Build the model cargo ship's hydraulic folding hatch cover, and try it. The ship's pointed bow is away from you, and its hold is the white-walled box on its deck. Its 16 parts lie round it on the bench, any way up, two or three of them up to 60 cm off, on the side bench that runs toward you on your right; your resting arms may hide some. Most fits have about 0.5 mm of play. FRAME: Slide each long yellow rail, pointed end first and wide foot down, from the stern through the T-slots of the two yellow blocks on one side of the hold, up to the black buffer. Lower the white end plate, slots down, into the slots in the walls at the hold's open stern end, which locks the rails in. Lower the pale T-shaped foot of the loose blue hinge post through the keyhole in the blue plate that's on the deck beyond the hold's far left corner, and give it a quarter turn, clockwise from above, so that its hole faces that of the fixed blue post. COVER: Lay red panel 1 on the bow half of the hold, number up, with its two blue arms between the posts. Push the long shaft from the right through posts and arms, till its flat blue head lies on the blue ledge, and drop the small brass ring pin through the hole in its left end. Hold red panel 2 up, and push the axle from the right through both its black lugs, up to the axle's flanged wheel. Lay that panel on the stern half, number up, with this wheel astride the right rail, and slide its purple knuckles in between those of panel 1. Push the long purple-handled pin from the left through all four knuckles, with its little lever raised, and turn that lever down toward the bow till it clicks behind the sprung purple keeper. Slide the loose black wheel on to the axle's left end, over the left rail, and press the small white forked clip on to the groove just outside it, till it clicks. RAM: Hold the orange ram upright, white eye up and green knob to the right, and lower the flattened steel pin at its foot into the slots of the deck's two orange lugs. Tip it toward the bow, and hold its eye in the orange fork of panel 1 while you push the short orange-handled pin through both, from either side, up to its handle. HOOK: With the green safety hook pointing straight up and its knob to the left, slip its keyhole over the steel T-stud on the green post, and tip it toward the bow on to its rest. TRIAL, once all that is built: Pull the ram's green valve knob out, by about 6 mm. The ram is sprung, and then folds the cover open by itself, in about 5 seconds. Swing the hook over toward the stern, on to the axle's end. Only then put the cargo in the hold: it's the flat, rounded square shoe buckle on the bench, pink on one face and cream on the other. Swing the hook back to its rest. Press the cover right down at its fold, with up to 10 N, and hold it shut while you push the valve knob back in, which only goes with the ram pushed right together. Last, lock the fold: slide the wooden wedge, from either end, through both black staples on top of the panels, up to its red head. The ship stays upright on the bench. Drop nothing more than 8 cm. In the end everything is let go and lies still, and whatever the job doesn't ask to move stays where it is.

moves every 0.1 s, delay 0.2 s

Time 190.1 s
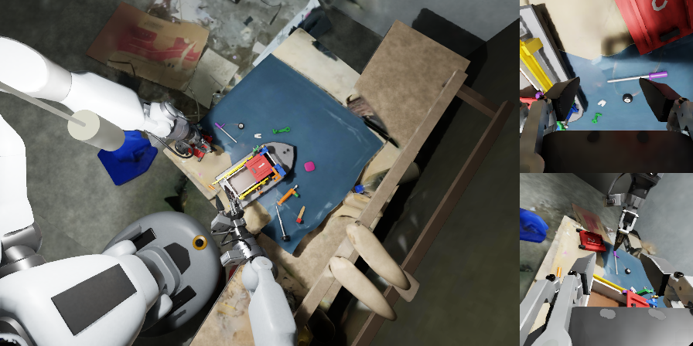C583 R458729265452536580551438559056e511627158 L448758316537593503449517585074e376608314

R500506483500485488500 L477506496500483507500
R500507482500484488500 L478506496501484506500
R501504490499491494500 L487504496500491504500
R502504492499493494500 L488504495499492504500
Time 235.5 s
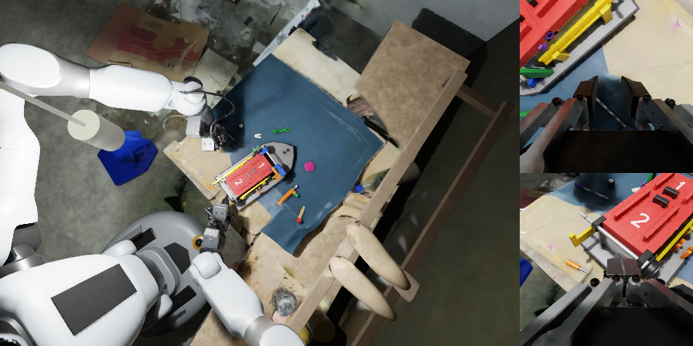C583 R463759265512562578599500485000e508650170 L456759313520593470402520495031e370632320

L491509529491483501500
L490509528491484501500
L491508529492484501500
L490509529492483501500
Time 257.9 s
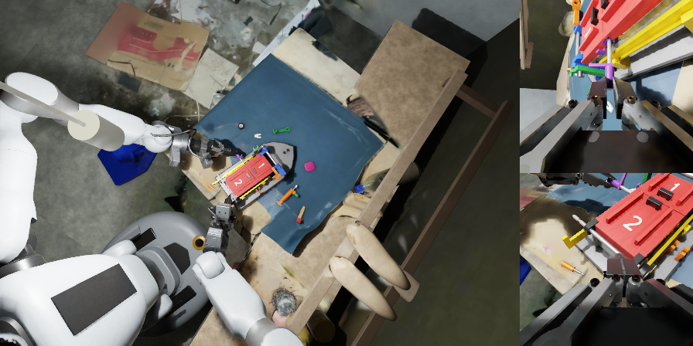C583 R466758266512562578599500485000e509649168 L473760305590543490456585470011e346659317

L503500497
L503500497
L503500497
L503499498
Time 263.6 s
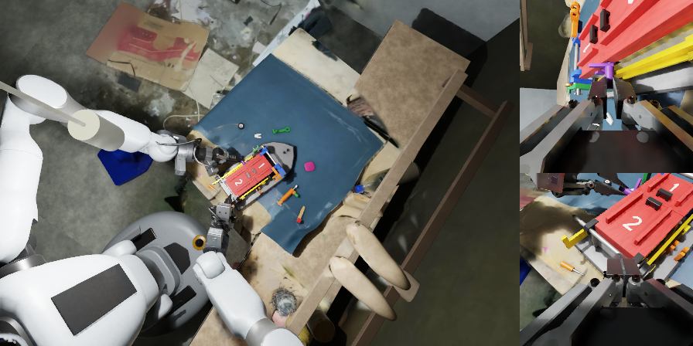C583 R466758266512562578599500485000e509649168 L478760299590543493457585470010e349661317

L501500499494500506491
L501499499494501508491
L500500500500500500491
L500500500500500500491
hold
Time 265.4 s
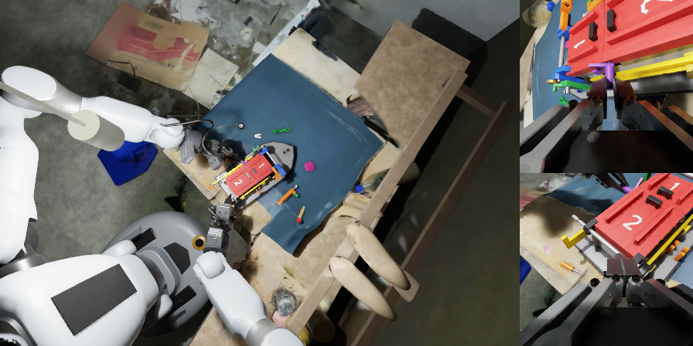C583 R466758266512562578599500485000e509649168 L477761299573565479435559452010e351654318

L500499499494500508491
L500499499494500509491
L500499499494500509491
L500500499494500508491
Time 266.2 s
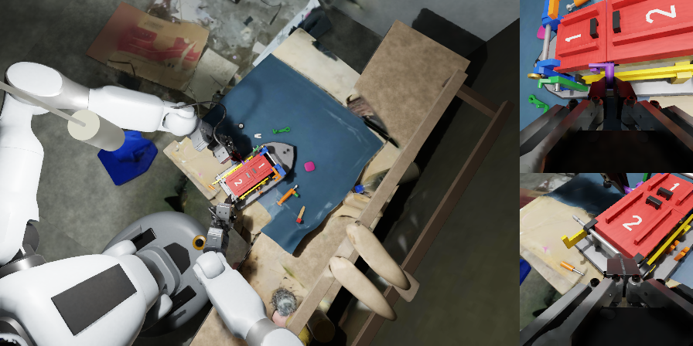C583 R466758266512562578599500485000e509649168 L476762298556575466423533445010e359652319

L500499500494500509491
L500499500493500508491
L500499500493500508491
L500499500494500509491
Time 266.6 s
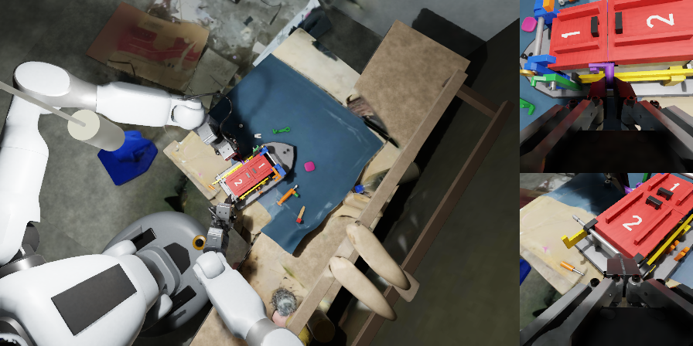C583 R466758266512562578599500485000e509649168 L476762298547578460421518442010e365652320

L500499500494500509491
L500499500494500508491
L500499500494500508491
L500498500493500509491
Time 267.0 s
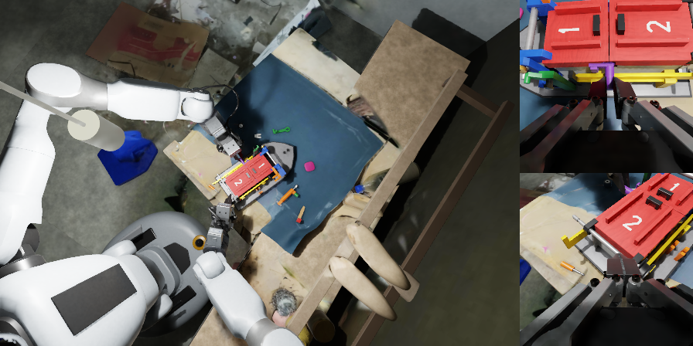C583 R466758266512562578599500485000e509649168 L475762297537580452419502441010e372652319

L500498500493500509491
L500499500494499508491
L500501500494499508491
L500501500493499509491
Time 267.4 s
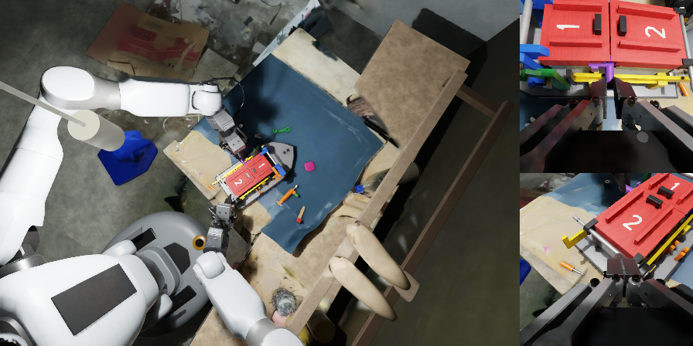C583 R466758266512562578599500485000e509649168 L475761297528579446420488442011e379654317

L500501500493499509490
L500501500494499509490
L500500500496499505490
L501500500
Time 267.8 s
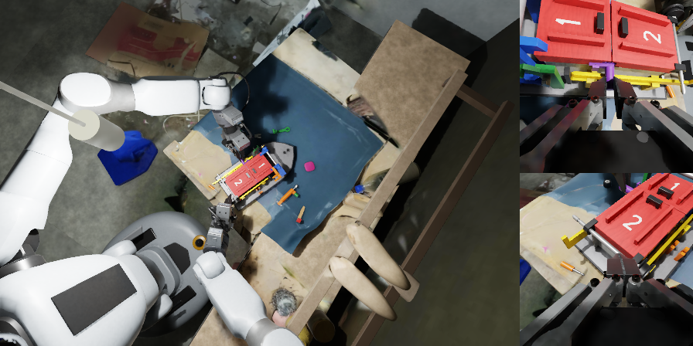C583 R466758266512562578599500485000e509649168 L474761297519577439422474443011e386656315

hold
hold
hold
L500499500500500501514
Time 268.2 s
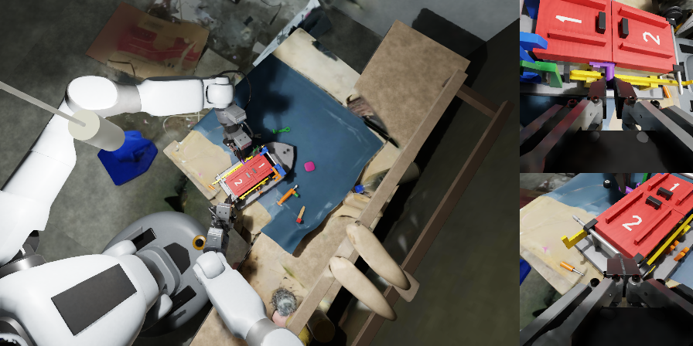C583 R466758266512562578599500485000e509649168 L474761297518576438422472443011e389657314

L500500500500500500508
L500500500500500500505
L499500502
L498500503
L498500503
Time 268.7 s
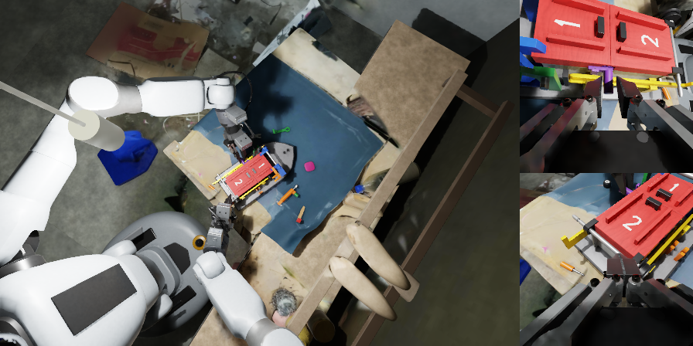C583 R466758266512562578599500485000e509649168 L475761296517576437422472444019e389657314

L499500503
L499500503
L498500503
L498500503
L499500504
L499501505
L499501504
L499500503
L499500503
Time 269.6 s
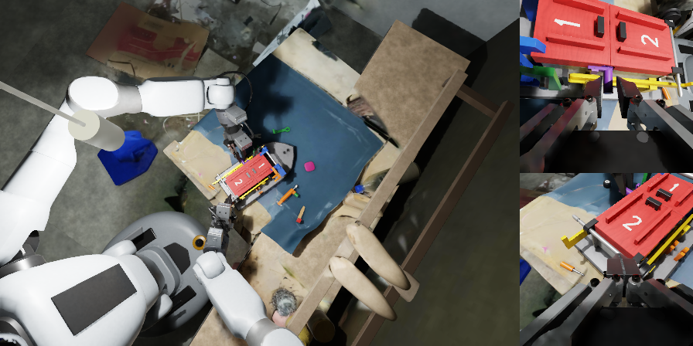C583 R466758266512562578599500485000e509648168 L475761296518576437422472444019e389656314

L499500503
L499500503
L499500503
L499500503
L499500502
L499500502
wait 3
R498491491 L497490510
R497483481 L494480518
R495473491500498501540 L496483528504494499527
R495468505500498501540 L497491532507489498527
R497474510501498500540 L496497519505493499519
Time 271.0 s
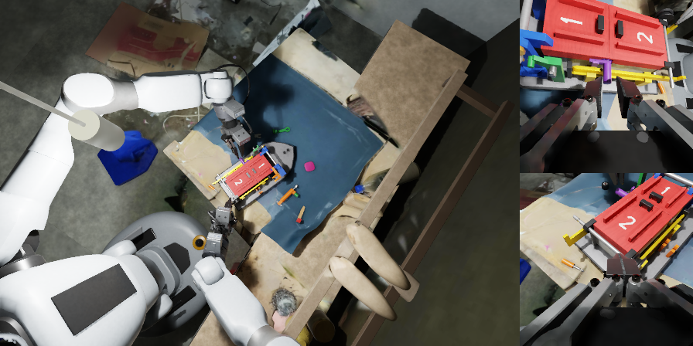C583 R466753261512562577599500485008e510644165 L473756303520577440425473440026e386654316

R505477507501497500532 L497502515504494499505
R516475504500496500520 L498507521506491498500
R522471506500496500510 L495508527506490498500
R524477497500496500500 L496507523506491499500
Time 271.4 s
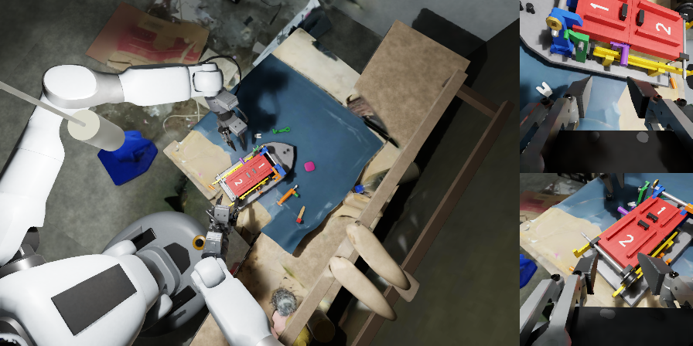C583 R469743265509562578599500489058e511635160 L472757313530581450433480428045e378651318

R527483488501496500500 L497509523506490499500
R529488482500497499500 L496509524506490498500
R528492478500497499500 L496511524506490498500
R527495475500496500500 L496511522506490499500
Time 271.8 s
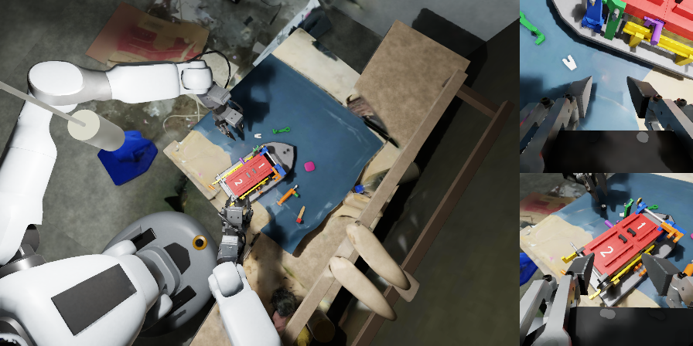C583 R479735261504562578600500495060e512625148 L470760324538585463444489418045e371651319

R527500473499497500500 L497510521506490499500
R518500484 L498506512503494499500
R512504486500499500500 L498509510503495499500
R509506485500497500500 L500511514504493499500
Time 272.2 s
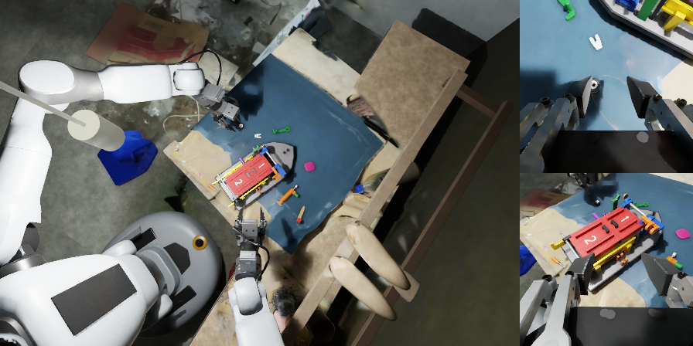C583 R489734252501562578600500499060e510621136 L469764333544586475455496411045e366651320

R513507484 L498512513504493499500
R510504488500499500500e498502485 L499510510504494499500
R506503492e498503489 L499507505502496500500
R504506495 L500503500
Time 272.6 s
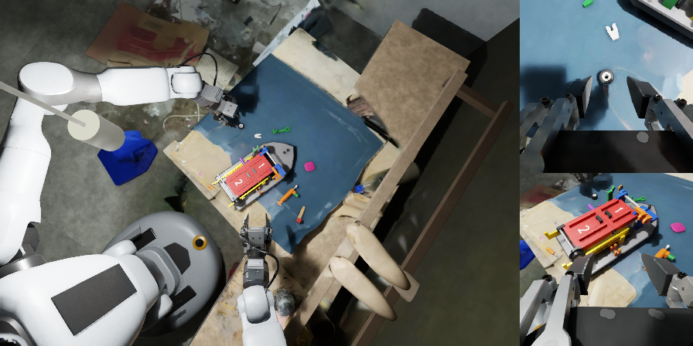C583 R492736247499562579600500502060e510621131 L469768339547587485465503407045e365653319

R501507497
R501508497500499500500
R500507497
R500508497
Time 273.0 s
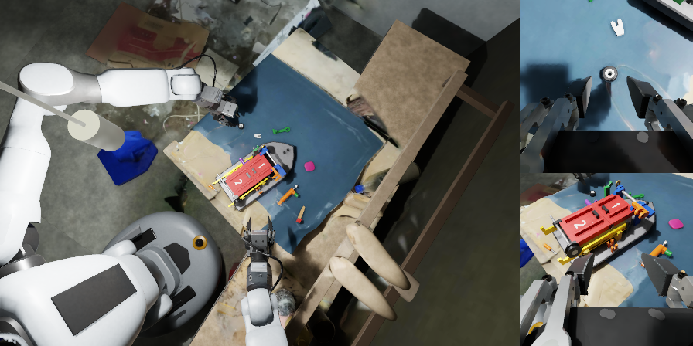C583 R494738246499562579600499502060e510622130 L469769339547587486466503406045e364653319

R500507498
R500505498
R499502499
hold
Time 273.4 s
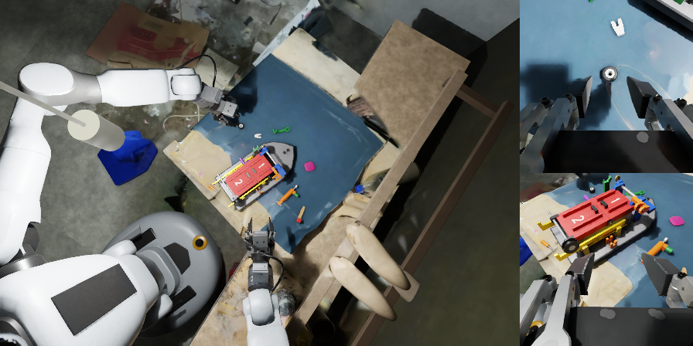C583 R495741245499562578600499502060e510623130 L469769339547587486466503406045e364653319

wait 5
L500503500500500499500
L501506500499500498500
L500506500
L500505501500500499500
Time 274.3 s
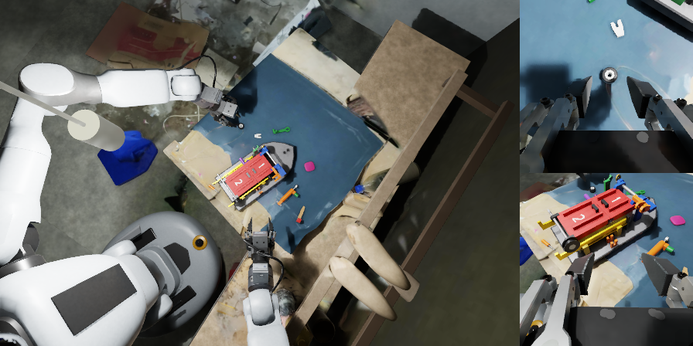C583 R494741244498562579600499503060e510623130 L469770339548586485466503406045e364654319

L501505500499501498500
L500506501
L500506502500500499500
L501506500500500498500
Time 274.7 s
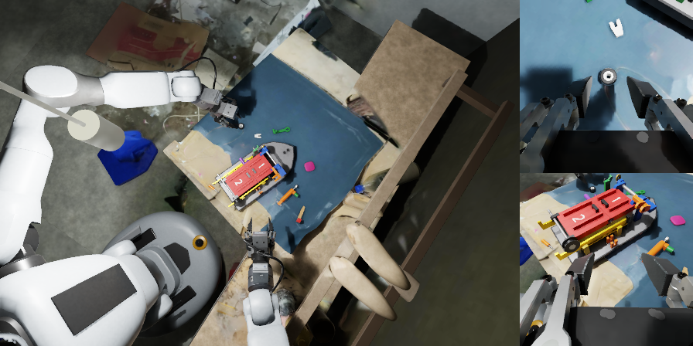C583 R494741244498562579600499503060e510623130 L469773339550585484465503406045e365656319

L500506500
L500506501499500499500
L503506501
L501506501
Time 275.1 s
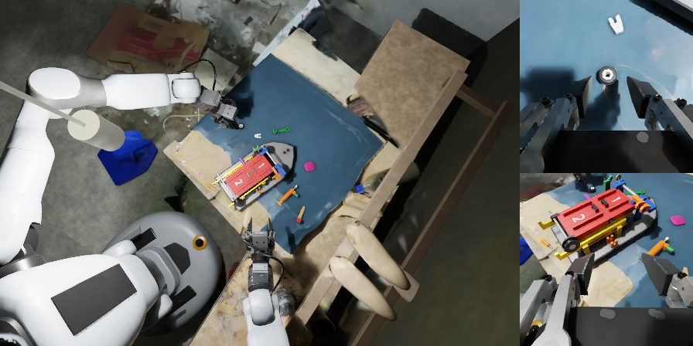C583 R494741244498562579600499503060e510623130 L470775338552584483465503406045e366658318

L502505500
L503505500
L502504500
L502504501
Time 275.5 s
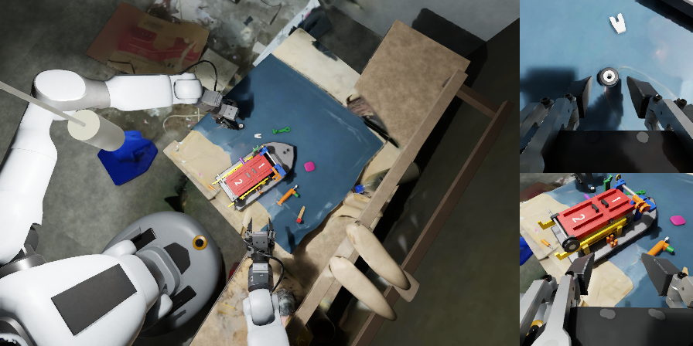C583 R494741244498562579600499503060e510623130 L471777338552584483465503406045e367659318

L503505501
L503505500
L501503501500500499460
L500500502500500499460
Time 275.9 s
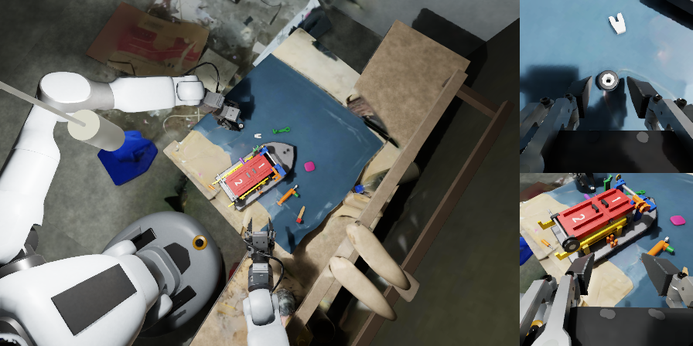C583 R494741244498562579600499503060e510623130 L472779337552584483465503406045e369660318

L499500502500500500466
L499500503500500500476
L499500502500500500476
L499500501500500500476
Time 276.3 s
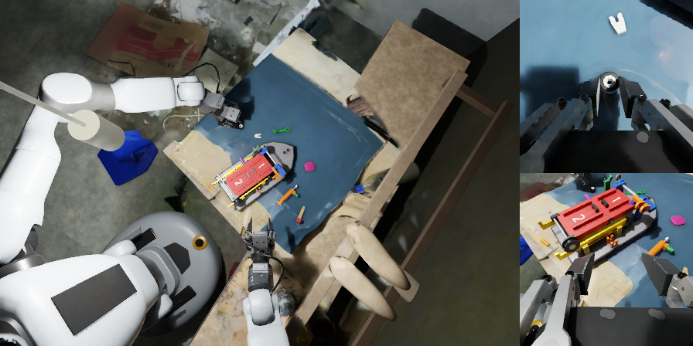C583 R494741244498562579600499503060e510623130 L473779338552583483465503406025e369661317

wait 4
L498490503503501501490
L497480505506501501490
L498480511512503501490
L496489512517505503490
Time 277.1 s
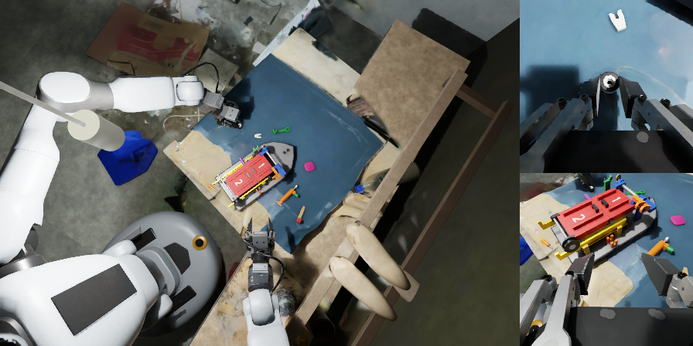C583 R494741244498562579600499503060e510623130 L471776340551585486465506407025e368658318

L494493510518506503490
L494492509518506502490
L494492508518506502490
L495492506518506502490
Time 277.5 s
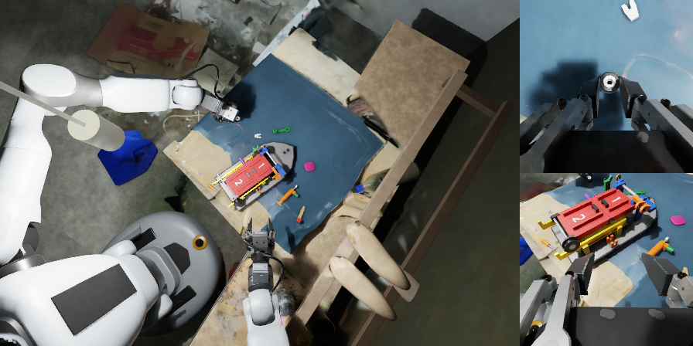C583 R494741244498562579600499503060e510623130 L469772346547588506457529414025e364653319

L496491505518507501490
L496491504518507500490
L496491504518507500490
L497490503518508500490
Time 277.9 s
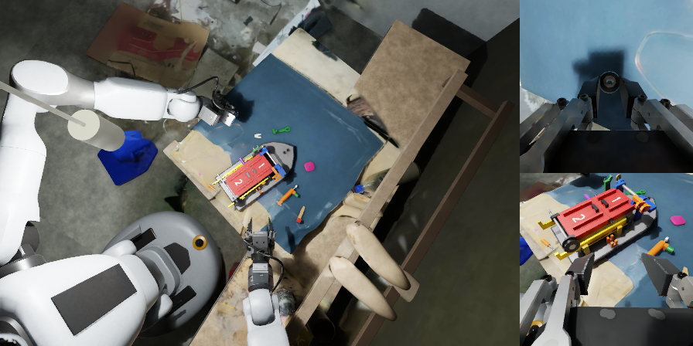C583 R494741244498562579600499503060e510623130 L466769351547585525449549429025e362650320

L499489502518508500490
L499489502518508499490
L500488500517509499490
L498488500517509499490
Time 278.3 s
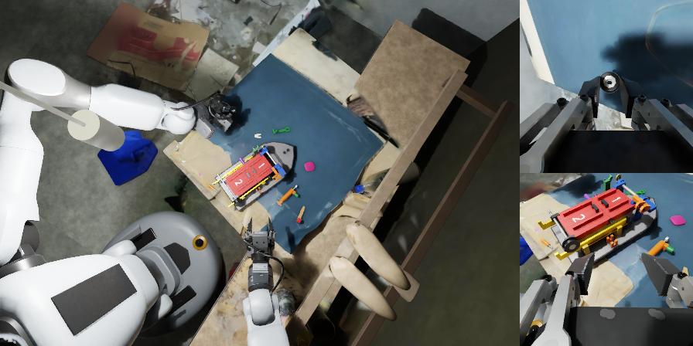C583 R494741244498562579600499503060e510623130 L466764353551575542442566452025e360648320

L501487500517510498490
L500488498516510499490
L500488498516510499490
L502486496517510498490
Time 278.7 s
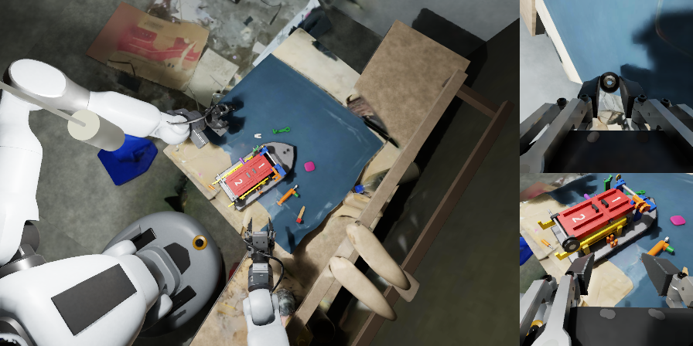C583 R494741244498562579600499503060e510623130 L466758354559563551438576478025e359648320

L502487495516510498490
L502489492515511498490
L502489491515512498490
L502490489515512498490
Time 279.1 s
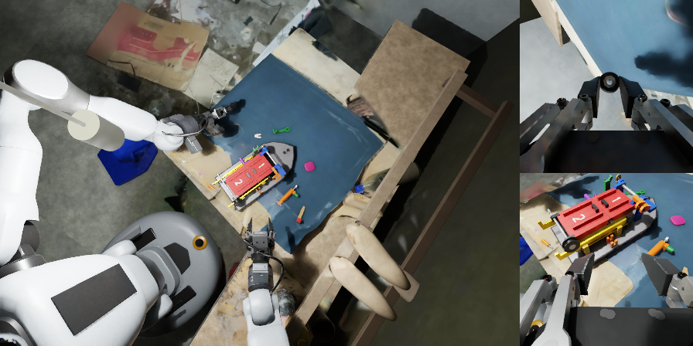C583 R494741244498562579600499503060e510623130 L468752352569547555440580507025e358649320

L502490488515513498490
L500490489515512498490
L498491491514511498490e472522493
L500491489513511497490
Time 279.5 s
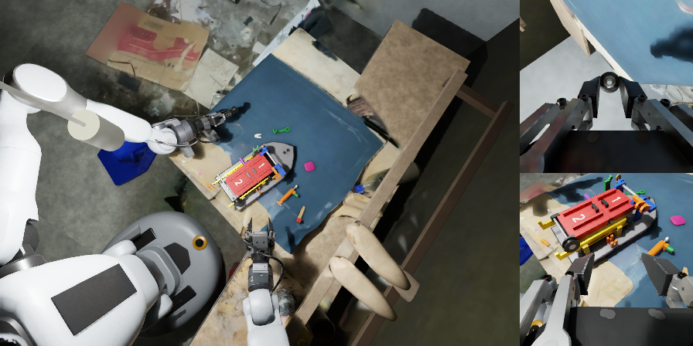C583 R494741244498562579600499503060e510623130 L470746346581533549447576537025e353653319

L499496495508506499490
hold
L500498503
L500499502
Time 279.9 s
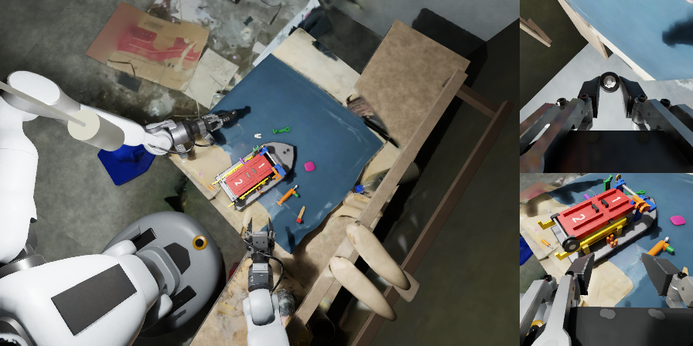C583 R494741244498562579600499503060e510623130 L470744343586526544452572550025e347658317

L500499502
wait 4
L500496494506506499490
L501492486511512498490
L498495484513514499490
L498496483513514499490
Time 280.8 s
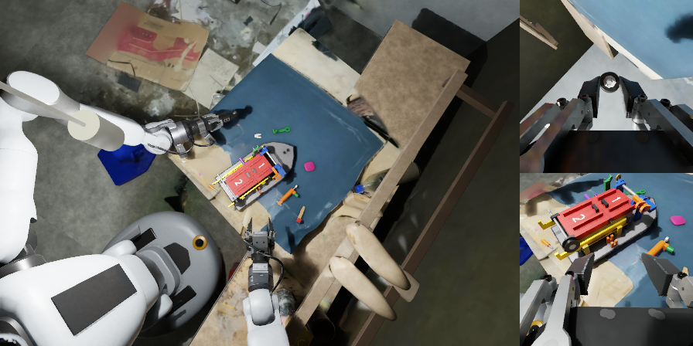C583 R494741244498562579600499503060e510623130 L471741340590521538459568560025e346658317

L498496482512514499490
L498496481512514499490
L497497481512515499490e489505496
L496498481512515499490e489506496
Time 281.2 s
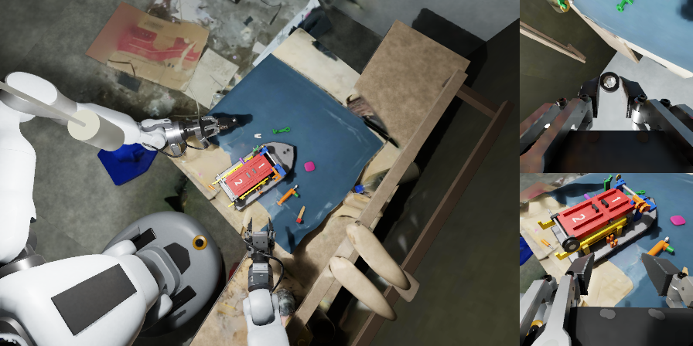C583 R494741244498562579600499503060e510623130 L472738331597514521475555580025e344658316

L495500481511515500490
L495501479511515500490
L494501480511515500490
L493502479511516501490e493502498
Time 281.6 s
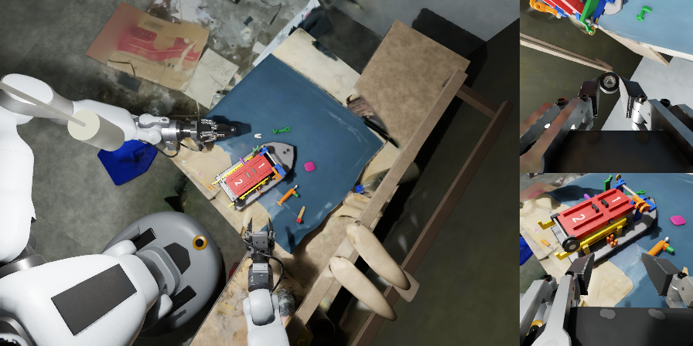C583 R494741244498562579600499503060e510623130 L470738321599511500496540591025e341659316

L493503479511516501490e492503497
L492503481510515501490
L490506479510516502490
L490505480511516502490
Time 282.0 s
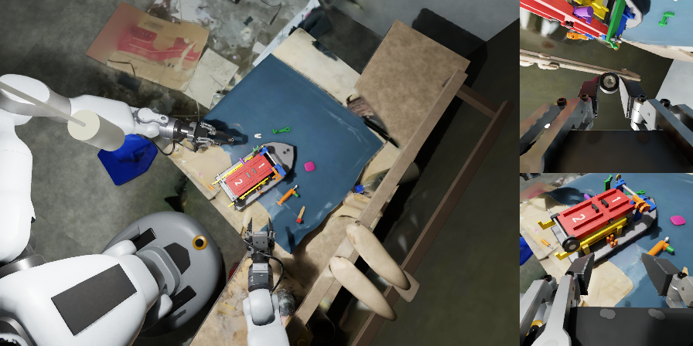C583 R494741244498562579600499503060e510623130 L468739310596515478518525595025e340659315

L489507480510517503490e498501499
L489508480509517503490e498503499
L488509483510516502490
L487511481510516503490
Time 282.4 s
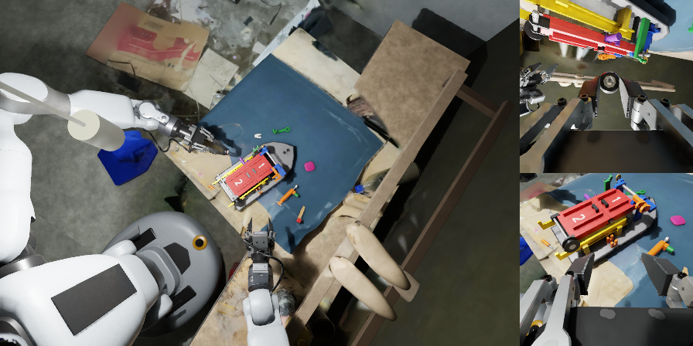C583 R494741244498562579600499503060e510623130 L463742300588523457541512590025e341658316

L488510481509516504490
L488511482509516504490
L493507490505510503490e501504499
L495507493504508503490e501506499
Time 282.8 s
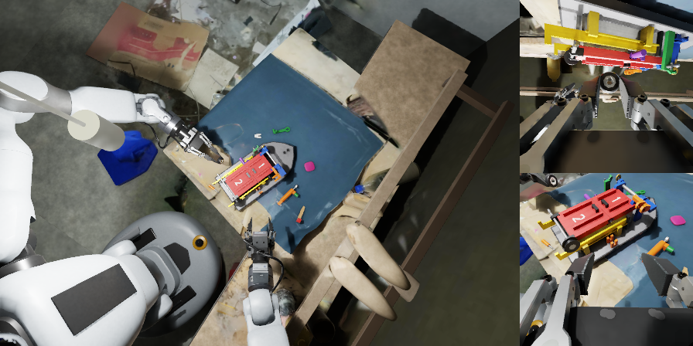C583 R494741244498562579600499503060e510623130 L457747291574535442561502579025e342658316

L492511492505510503490
L492511491505510503490
L497505495503506501490
L497505497503505502490
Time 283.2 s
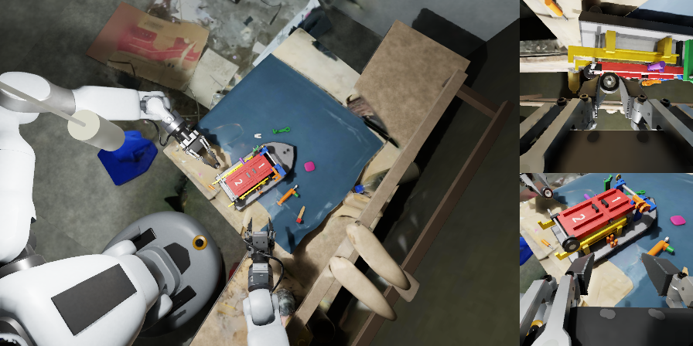C583 R494741244498562579600499503060e510623130 L454751288564542436571500571025e344659316

L495507496503506502490
L497506496503505502490e501506499
L496507497503505502490e500507498
L497505496502505502490
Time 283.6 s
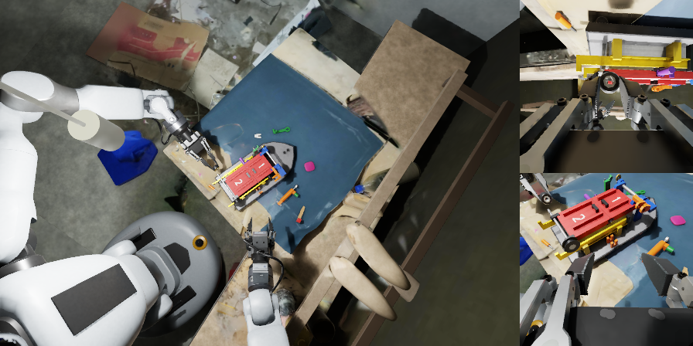C583 R494741244498562579600499503060e510623130 L452754287558546434576498565025e346659317

L496507496502505502490
L498504497502504501490
L499502499
hold
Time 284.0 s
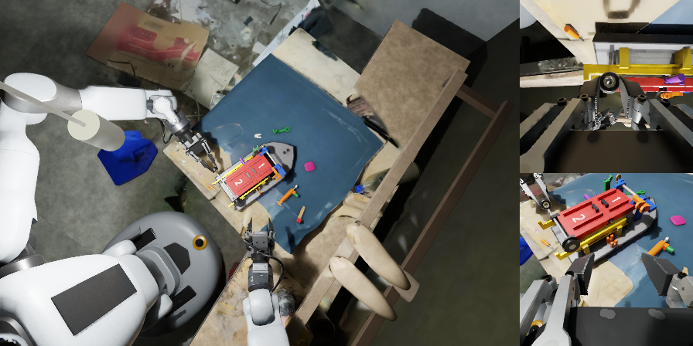C583 R494741244498562579600499503060e510623130 L451756286553550432579498561025e347661316

hold
hold
L500500498
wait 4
L501501497503501502490
L503502495506502503490
L504499495504501502490
L501499498
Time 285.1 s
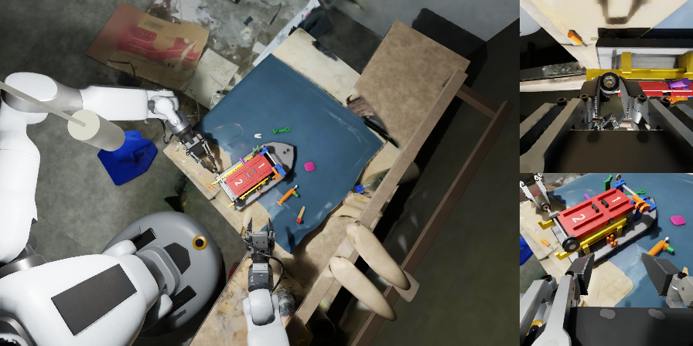C583 R494741244498562579600499503060e510623130 L451757284550555433581497559025e348660317

hold
hold
hold
hold
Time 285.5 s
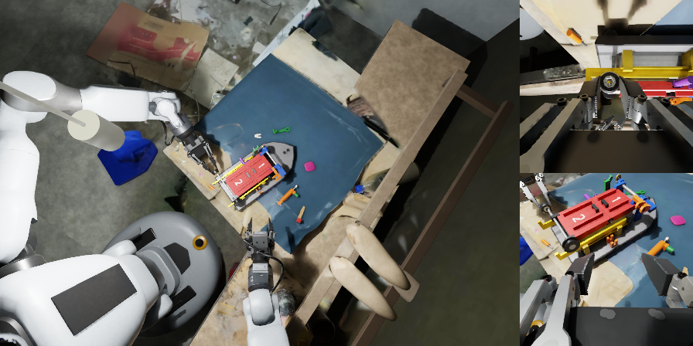C583 R494741244498562579600499503060e510623130 L452757284550556433581498558025e348659317

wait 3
L501500499
L502500498
L502500498
L502500497501501500490
L503499496
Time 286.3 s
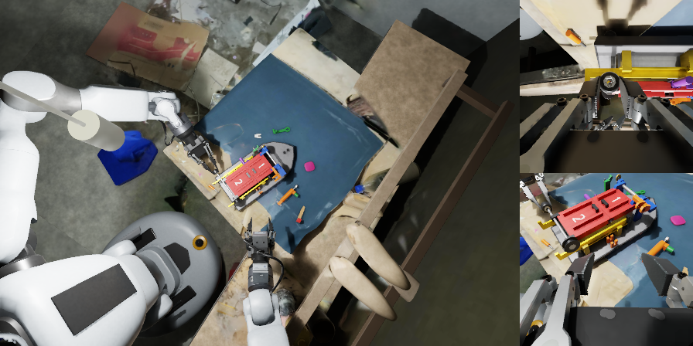C583 R494741244498562579600499503060e510623130 L452757284550556434581498559025e348659317

L504499496
L503500496
L503500497
L502500497
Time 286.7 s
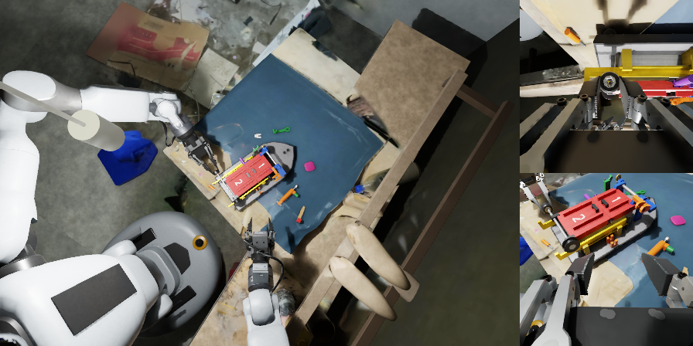C583 R494741244498562579600499503060e510623130 L453757283549556434581497558025e348659317

L501500498
hold
hold
L502500497
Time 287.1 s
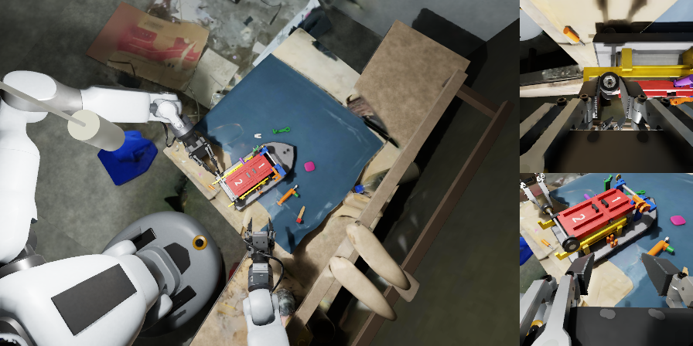C583 R494741244498562579600499503060e510623130 L453757282549556434581497558025e348659317

L504500495
L504500493
L504499493
L504499494
L505500494
L505500494
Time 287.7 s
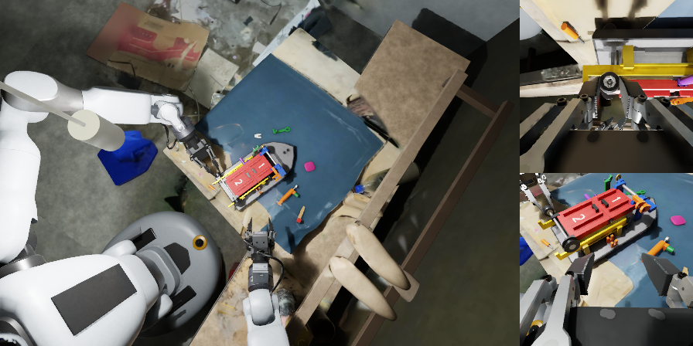C583 R494741244498562579600499503060e510623130 L455757280549556434581497558025e349660317

L504500494
L504499494
L504500494
L504500494
